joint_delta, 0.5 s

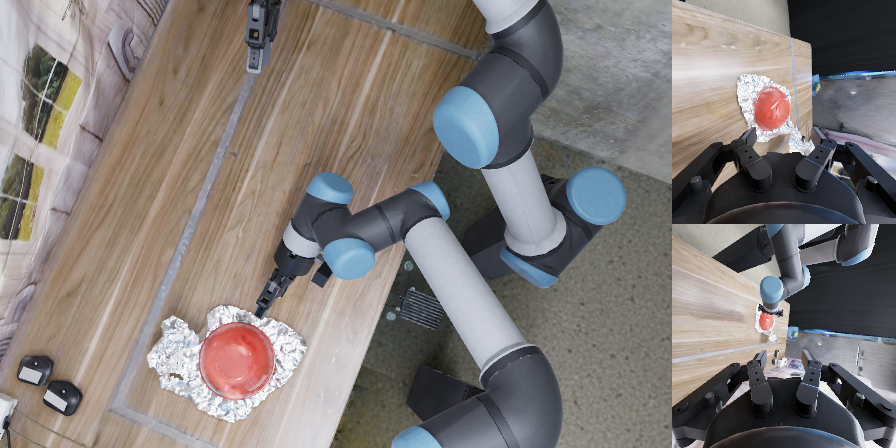R joints -202 -54 26 -22 -44 130, 642 -177 500, -15 84 -52, -9 52 85, 55. L joints -224 -74 105 -86 -48 135, 519 169 180, 16 77 -61, 14 60 79, 85. Camera 383 168 1511, 5 -14 -99, -93 -36 0

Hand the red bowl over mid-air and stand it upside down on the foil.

L500497499500499500501
